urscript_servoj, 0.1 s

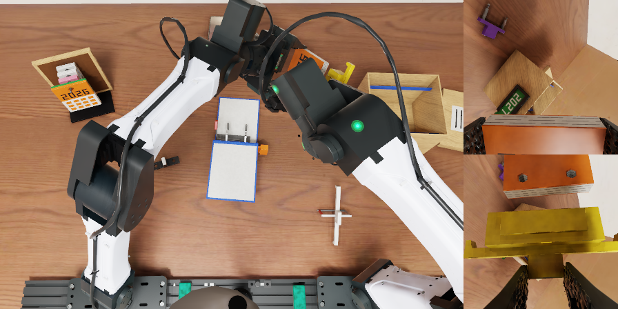R joints 36 79 80 -68 39 -34, 310 -169 282, 61 -35 -71, 63 -34 70, 27. L joints -32 117 99 -25 31 -92, 432 -101 213, 27 -76 -59, 63 -33 71, 80. Camera 3 20 883, 34 0 -94, 0 -100 0
servoj([0.6278, 1.3816, 1.4012, -1.1849, 0.6867, -0.5894]) # right
rq_move(180) # right
servoj([-0.5580, 2.0458, 1.7345, -0.4371, 0.5439, -1.6084]) # left
rq_move(36) # left

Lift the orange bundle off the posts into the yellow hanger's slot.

rq_move(255) # right
servoj([-0.5643, 2.0491, 1.7240, -0.4337, 0.5523, -1.6159]) # left
rq_move(149) # left
